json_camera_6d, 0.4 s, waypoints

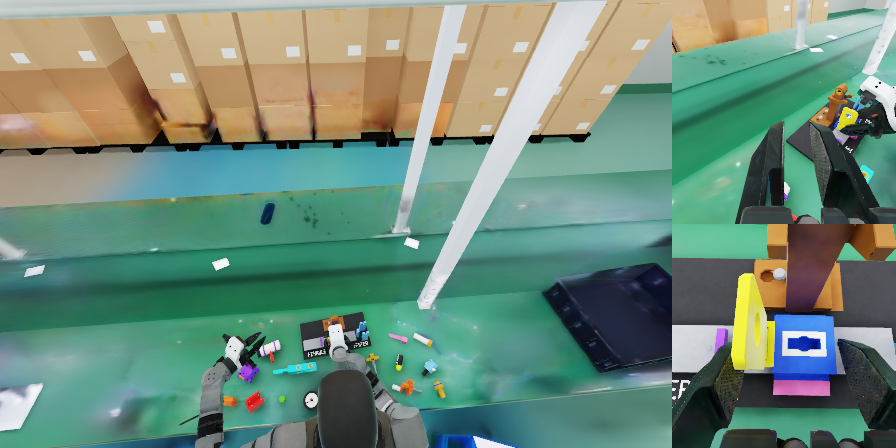R -4 445 1059, -12 -4 99, 98 -16 12, 63. L -242 363 879, 58 -43 69, 80 44 -40, 17. Camera 1129, -1 -66 -75
{"right": {"position": [-0.004, 0.445, 1.059], "rotation": [-0.152, -0.987, -0.057, 0.980, -0.158, 0.117], "gripper": 0.063}, "left": {"position": [-0.242, 0.363, 0.879], "rotation": [0.128, -0.788, -0.603, 0.803, 0.439, -0.404], "gripper": 0.017}}

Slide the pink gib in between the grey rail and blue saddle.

{"right": {"position": [-0.001, 0.447, 1.024], "rotation": [-0.144, -0.988, -0.058, 0.982, -0.150, 0.115], "gripper": 0.063}, "left": {"position": [-0.242, 0.362, 0.879], "rotation": [0.126, -0.787, -0.604, 0.803, 0.438, -0.404], "gripper": 0.017}}
